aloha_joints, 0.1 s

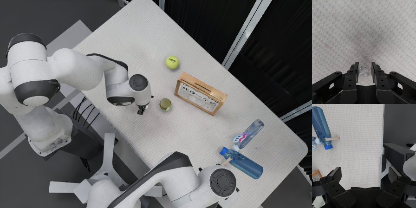R joints -7 -44 -13 -148 -9 106 30, 302 -380 344, 2 1 -100, -100 0 -2, 85. L joints -6 10 -21 -151 9 160 153, 378 38 50, 1 -1 -100, 80 60 0, 23. Camera 175 -276 1430, 18 19 -97, 73 -68 0
[-0.105, 0.174, -0.365, -2.627, 0.161, 2.796, 2.665, 0.26, -0.119, -0.768, -0.235, -2.587, -0.149, 1.844, 0.528, 1.00]

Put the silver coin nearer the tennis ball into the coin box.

[-0.102, 0.140, -0.379, -2.650, 0.138, 2.774, 2.668, 0.00, -0.119, -0.768, -0.235, -2.587, -0.149, 1.844, 0.528, 1.00]
